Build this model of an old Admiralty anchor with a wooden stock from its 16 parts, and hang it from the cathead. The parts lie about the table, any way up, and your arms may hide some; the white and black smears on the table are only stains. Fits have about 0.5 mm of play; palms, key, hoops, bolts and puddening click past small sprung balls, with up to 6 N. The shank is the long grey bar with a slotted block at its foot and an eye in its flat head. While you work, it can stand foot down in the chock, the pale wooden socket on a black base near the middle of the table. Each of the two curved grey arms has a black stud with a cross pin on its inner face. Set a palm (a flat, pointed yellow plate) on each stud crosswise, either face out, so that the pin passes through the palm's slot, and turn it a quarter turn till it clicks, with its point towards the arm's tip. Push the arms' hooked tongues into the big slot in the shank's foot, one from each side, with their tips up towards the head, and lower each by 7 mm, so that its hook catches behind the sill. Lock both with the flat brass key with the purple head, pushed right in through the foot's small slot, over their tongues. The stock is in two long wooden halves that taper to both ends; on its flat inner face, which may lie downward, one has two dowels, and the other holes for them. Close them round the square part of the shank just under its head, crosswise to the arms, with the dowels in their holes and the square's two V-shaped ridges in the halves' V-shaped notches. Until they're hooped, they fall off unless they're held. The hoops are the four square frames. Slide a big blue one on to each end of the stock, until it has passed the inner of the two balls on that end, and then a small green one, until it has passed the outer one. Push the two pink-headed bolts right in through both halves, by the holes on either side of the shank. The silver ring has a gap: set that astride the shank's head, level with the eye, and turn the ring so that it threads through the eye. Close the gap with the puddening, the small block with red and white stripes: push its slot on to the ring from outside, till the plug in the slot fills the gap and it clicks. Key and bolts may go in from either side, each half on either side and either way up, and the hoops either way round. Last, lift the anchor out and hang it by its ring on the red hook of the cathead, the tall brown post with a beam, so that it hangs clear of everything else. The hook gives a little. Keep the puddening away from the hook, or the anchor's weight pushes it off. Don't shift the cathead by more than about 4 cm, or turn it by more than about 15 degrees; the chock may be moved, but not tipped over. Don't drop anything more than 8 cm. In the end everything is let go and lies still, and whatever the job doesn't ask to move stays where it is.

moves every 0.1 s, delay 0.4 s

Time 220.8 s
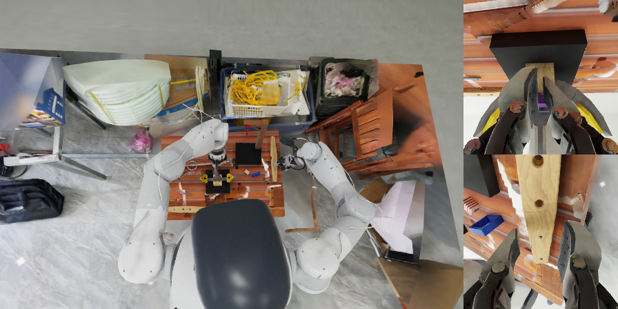C573 R559825337448586500586552500038e611737269 L484813335500595468600500500003e444708303

R497506500
R497505500
R499502500
hold
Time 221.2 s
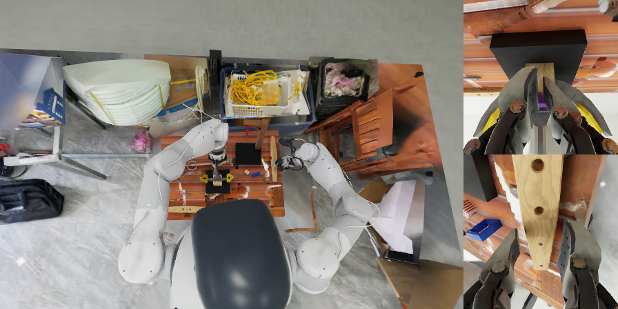C573 R558827337448586500586552500038e609738269 L484813335500595468600500500003e444708303

hold
hold
R501500500499500500475
R500500500499500500475
